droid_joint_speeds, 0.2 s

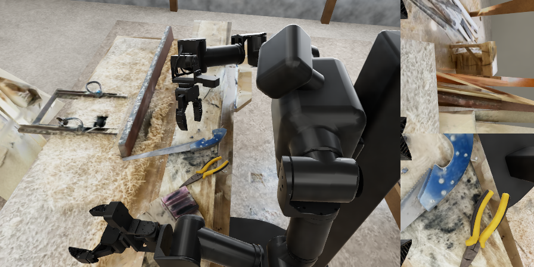R joints -22 -60 22 -116 3 -30 95, 318 -207 100, -13 35 -93, 41 87 28, 90. L joints -1 9 2 -120 7 41 -6, 582 244 102, 96 -11 -26, -12 -99 -2, 105. Camera 202 581 885, 7 -69 -72, -99 -10 0

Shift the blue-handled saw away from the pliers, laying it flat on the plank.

[-0.77, -0.08, 0.86, -0.20, 0.17, -0.79, 0.19, 0.23, 0.00, 0.00, 0.00, 0.00, 0.00, 0.00, 0.00, 0.00]
